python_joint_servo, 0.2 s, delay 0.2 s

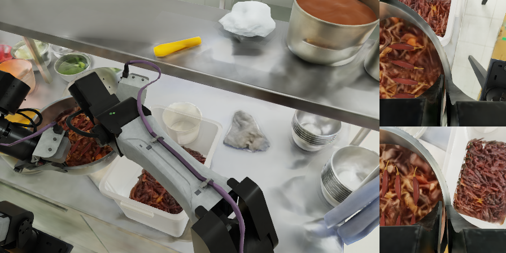R joints 64 119 113 -46 26 47, 278 150 314, 64 31 -70, 22 -95 -22, 6. L joints 0 49 58 -80 37 76, 145 223 321, 24 -61 -76, -97 -19 -16, 3. Camera -61 -153 872, 58 23 -78, 37 -93 0
right.servo_j([1.115, 2.073, 1.977, -0.801, 0.454, 0.818])
right.gripper.move(0.006)
left.servo_j([-0.008, 0.861, 1.004, -1.397, 0.650, 1.319])
left.gripper.move(0.003)

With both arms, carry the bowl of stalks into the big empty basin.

right.servo_j([1.112, 2.064, 1.982, -0.795, 0.462, 0.805])
right.gripper.move(0.000)
left.servo_j([-0.014, 0.853, 1.005, -1.383, 0.664, 1.317])
left.gripper.move(0.000)
